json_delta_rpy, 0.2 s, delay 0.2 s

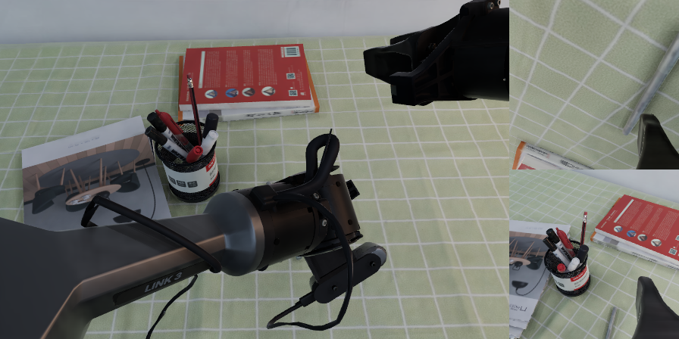R 328 -72 328, 68 55 -48, 59 -80 -9, 25. L 313 -2 75, 47 2 -88, -44 87 -22, 21. Camera 21 32 558, 62 3 -78, 2 -100 -3

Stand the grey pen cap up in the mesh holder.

{"left": {"position": {"x": -0.6, "y": 0.7, "z": -6.0}, "rotation": {"roll": 0.9, "pitch": 0.7, "yaw": -0.6}}}
